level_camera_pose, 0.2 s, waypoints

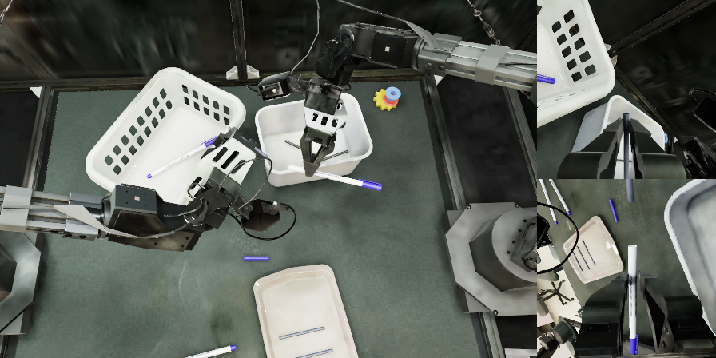R 75 643 297, -24 82 -53, 24 58 78, 8. L -52 611 342, 23 50 84, 58 -76 29, 4. Camera 796, 1 92 40, 100 -1 0
R519661324476582447524558578008 L487653335523550584558424529004

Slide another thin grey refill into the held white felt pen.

R519661324475581447524558578000 L489654335524549584558424528000
